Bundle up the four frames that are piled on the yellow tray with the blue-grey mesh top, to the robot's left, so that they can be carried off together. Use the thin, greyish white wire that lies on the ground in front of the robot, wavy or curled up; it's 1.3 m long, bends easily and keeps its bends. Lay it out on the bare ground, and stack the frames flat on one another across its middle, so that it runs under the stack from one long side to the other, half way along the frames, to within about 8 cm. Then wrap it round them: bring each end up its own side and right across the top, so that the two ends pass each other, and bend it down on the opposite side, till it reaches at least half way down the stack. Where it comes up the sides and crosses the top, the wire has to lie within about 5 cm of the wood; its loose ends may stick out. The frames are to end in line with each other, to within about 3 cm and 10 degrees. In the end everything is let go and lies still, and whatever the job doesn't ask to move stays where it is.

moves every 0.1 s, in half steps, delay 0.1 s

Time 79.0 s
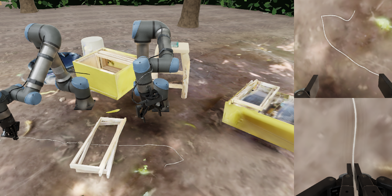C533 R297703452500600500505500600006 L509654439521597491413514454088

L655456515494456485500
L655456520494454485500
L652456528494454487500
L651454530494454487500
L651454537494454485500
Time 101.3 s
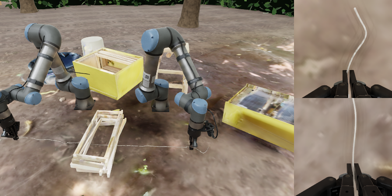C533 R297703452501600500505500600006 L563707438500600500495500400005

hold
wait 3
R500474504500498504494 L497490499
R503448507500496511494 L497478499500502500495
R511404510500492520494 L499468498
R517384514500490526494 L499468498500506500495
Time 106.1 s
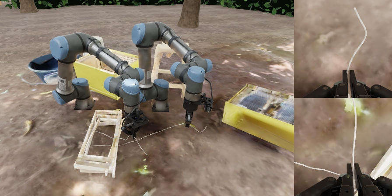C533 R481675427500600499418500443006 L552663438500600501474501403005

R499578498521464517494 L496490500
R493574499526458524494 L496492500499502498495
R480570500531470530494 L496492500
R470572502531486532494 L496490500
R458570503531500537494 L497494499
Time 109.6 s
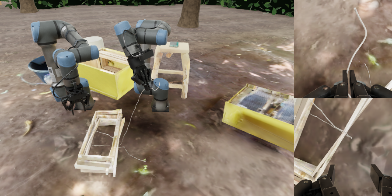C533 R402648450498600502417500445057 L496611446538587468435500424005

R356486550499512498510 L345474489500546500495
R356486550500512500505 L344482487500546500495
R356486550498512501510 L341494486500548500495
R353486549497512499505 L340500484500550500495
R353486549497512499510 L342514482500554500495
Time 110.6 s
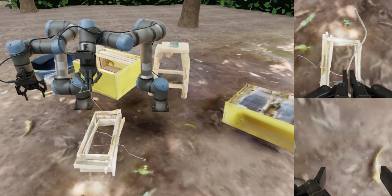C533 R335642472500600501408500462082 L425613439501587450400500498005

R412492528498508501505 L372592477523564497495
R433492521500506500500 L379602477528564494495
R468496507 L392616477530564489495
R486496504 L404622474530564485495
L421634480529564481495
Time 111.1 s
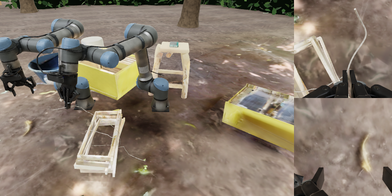C533 R318641478500600500406500467087 L397635433485595472412500548005

L430642485527564477495
L447646493523564477495
L457642492520562476495
L476622495515552478495
L487602495512542482495
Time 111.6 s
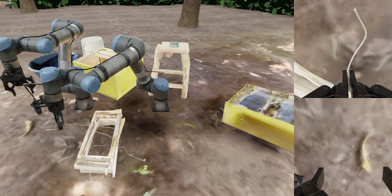C533 R318641478500600500406500467087 L384666430494600496446500584005

L496586495509540481495
L499584494509542481495
L507578497508542473495
L516574497510540467495
L527570497510526458495
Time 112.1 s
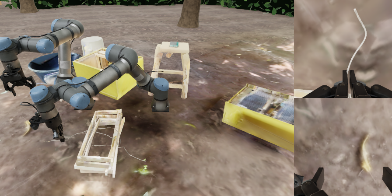C533 R319641478500600500406500467087 L384685429512599503476500597005

L537574495509512457495
L549570496508500453495
L555564496508500453495
L556546498508500457495
L556534498506500465495
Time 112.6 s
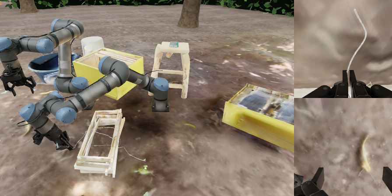C533 R319641478500600500406500467087 L393699428546588508484500599005

L535516500502500480495
L515510500500500491495
L502504499
hold
hold
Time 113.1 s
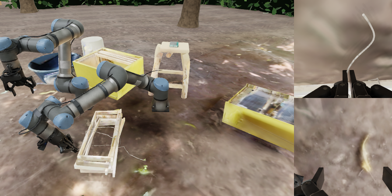C533 R319641478500600500406500467087 L399702428556582509484500599005

hold
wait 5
L500500500501500502527
L500500500500500500527
L496478500497500514527
L490454498495500528515
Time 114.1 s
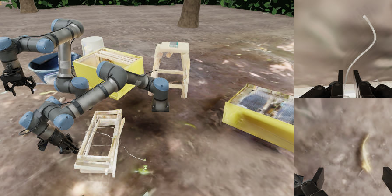C533 R319641478500600500406500467087 L399702428556582509484500599023

L484418498493498549500
L481394495489496559500
L487364499488488553500
L494352502490480542500
L509346507491466530500
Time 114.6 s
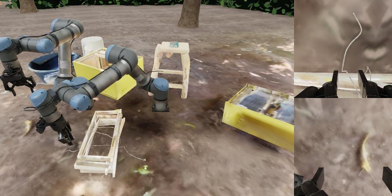C533 R319641478500600500406500467087 L396681428522597504479500598032

L522348510490458528500
L547378519491438519515
L568404525493424514515
L585440530494414507528
L587456530493414505516
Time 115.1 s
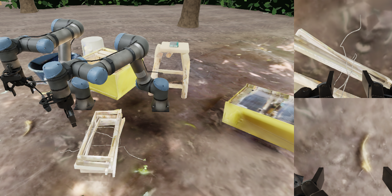C533 R319641478500600500406500467087 L405653432504600503439500579046

L590468531494414502526
L590468531497414503514
L583470529497420503522
L572474525497428503510
L554480518496448502514
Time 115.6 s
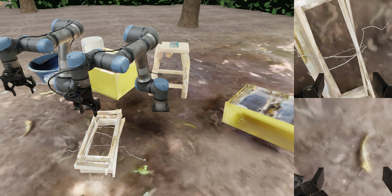C533 R319641478500600500406500467087 L425646439501600501403500524079

L541484513498462501505
L520492506498482501505
L510496502500492500500
hold
hold
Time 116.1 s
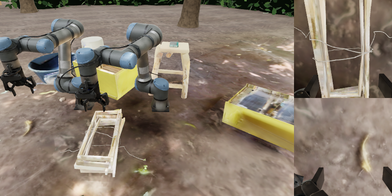C533 R319641478500600500406500467087 L431643441500600500400500502088

hold
hold
hold
hold
hold
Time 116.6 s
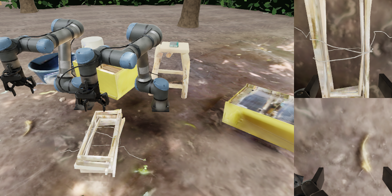C533 R319641478500600500406500467087 L431643441500600500400500502088

hold
hold
hold
hold
hold
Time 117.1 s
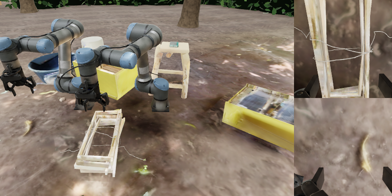C533 R319641478500600500406500467087 L431643441500600500400500502088

hold
hold
hold
hold
hold
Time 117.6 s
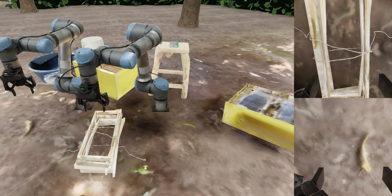C533 R319641478500600500406500467087 L431643441500600500400500502088

done
